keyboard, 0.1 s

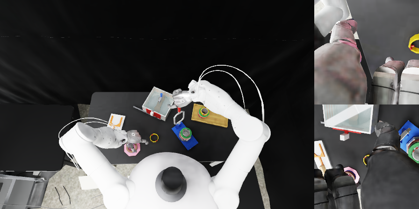R 111 967 511, -24 79 56, 91 0 40, 85, tips -53 -54 197, -50 -152 196, -18 -80 94, 2 -80 88, 23 -81 82. L -125 1199 274, 16 97 -21, 80 0 60, 75, tips -51 59 197, -50 147 197, -17 77 97, 3 78 91, 24 78 85. Camera 1295, -1 90 45, 100 1 0

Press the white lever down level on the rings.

R> f2 x16 thumb 2 -5 1 index 2 4 1 L> z3
